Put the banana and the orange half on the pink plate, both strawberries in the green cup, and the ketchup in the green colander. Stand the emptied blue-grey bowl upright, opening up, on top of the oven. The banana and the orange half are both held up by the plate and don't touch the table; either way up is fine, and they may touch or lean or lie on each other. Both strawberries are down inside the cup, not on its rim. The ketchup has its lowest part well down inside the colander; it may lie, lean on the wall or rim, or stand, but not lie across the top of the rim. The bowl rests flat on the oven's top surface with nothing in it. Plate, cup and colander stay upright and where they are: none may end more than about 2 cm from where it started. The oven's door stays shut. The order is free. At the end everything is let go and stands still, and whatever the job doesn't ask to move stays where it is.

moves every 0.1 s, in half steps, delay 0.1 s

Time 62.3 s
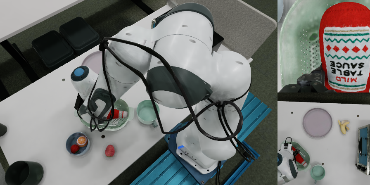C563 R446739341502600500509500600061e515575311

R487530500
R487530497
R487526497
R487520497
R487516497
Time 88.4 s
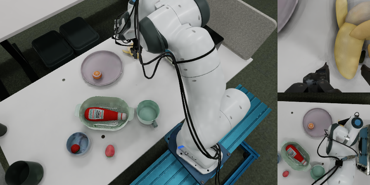C563 R493749446501600499551500586049e518599358

R494510510
R495510509
R499510507500500500460
R499506504500500500460
R499502502500500500460
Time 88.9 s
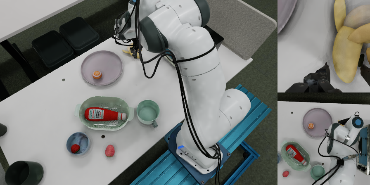C563 R492750447500600499551501586032e519600359

R498500499500500500468
R500498497500500500472
R501498498500500500472
R501498498500500500472
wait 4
R501486498
R501476498
R501456498
R503436497
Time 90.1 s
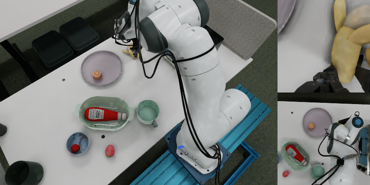C563 R492750448499600500551501586028e519600359

R504428493
R509426487
R511444484
R517464480497500495490
R518480479497500495490
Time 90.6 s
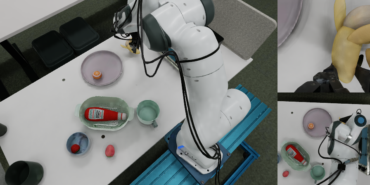C563 R490740450497600501551501586028e521597357

R520488477497500495490
R520488477497500495490
R520488477497500495490
R517488480498500493490
R513486485
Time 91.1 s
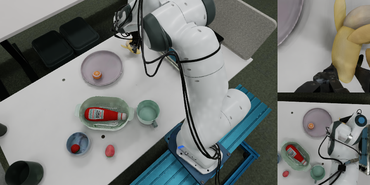C563 R492740448498600499551501586028e521596356

R506490490
R501494496
hold
R500502503
R502504504
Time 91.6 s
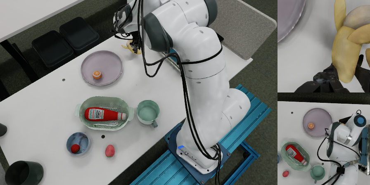C563 R492738447500600499551501586028e521594355

R502504504
R499504504
R499504504
R499504504
R499504504
R499504504
R499504504
R478500492
R459498481
R436492467
R421488454
R415484448
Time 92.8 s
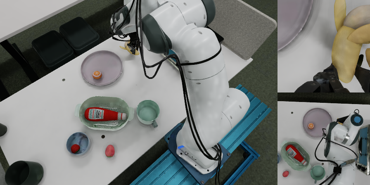C563 R487739444501600499552500586028e519594353

R415480446
R421478445
R423476445
R425478443
R426480442
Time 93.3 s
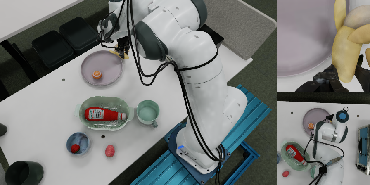C563 R469737434501600500551500586028e513593348

R423484442
R423488442
R422490444
R424492448
R445492466
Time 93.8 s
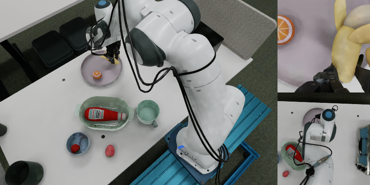C563 R456737425501600500552500586028e510593344

R462512480
R475528492
R483534498
R485542503
R482542508
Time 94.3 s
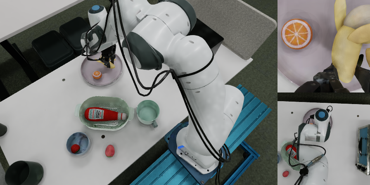C563 R451740419502600499551500586028e507594343

R480540512
R478534513
R478530513
R477528515
R478526513500500506490
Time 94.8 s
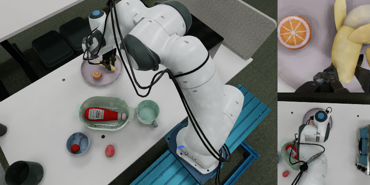C563 R452745419503600499551500586028e505597344

R478526513500500506490
R478522513500502506490
R478518513499502507490
R477512515499502507490
R477510515499502507490
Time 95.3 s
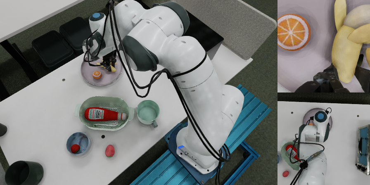C563 R452748419503600499551499586028e505598345

R477508512501502508490
R478508510499500507519
R481508507500500506519
R485508505499500504519
R489504504500500503512
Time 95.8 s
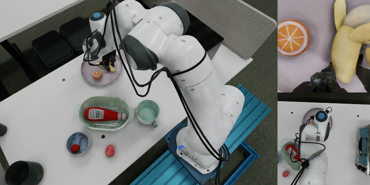C563 R450748420501600499552500586046e505599346

R494502500
hold
hold
hold
hold
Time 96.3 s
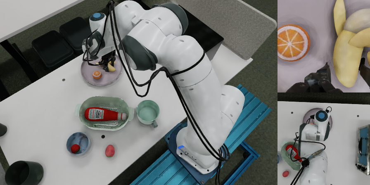C563 R449749421500600499552501586046e504600347

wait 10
R504498498
R504498498
R504498498
R504498498
R504498498
R503472497
R501448493
R493422465499490502500
R489406436496480502500
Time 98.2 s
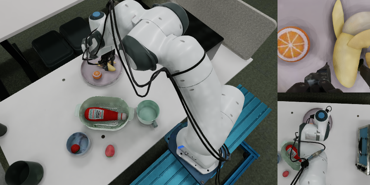C563 R447745421499600501551500586046e506597344

R487410407493472502506
R488418395492468501506
R489428390493466499506
R492436393494464500500
R495442401497466500500
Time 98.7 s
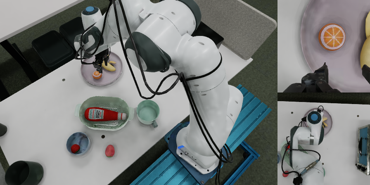C563 R441731406495600497536505593052e510588337

R497444408497466500500
R505456433498474499500
R503460434498474499500
R500462432500472497500
R503470444500476497500
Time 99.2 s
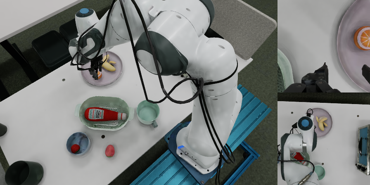C563 R437723390493599493517508598052e515580330

R496472436500476497500
R495472430501472498500
R500478448501478498500
R498480441501476498500
R495482435500474500500
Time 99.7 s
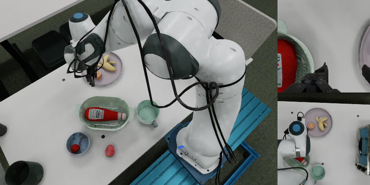C563 R434719378492599491504509599052e518577326

R490486423502472501500
R485488416502470501500
R480490412502470504500
R479490414503470505500
R478492415502470507500
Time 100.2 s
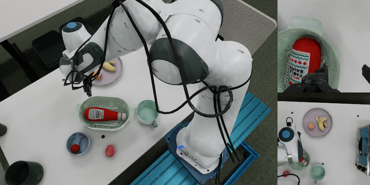C563 R430718362492599488487511599052e519575322

R478490415502470507500
R476492414502470507500
R475494413501472508500
R473498411501472508500
R473500411501472508500
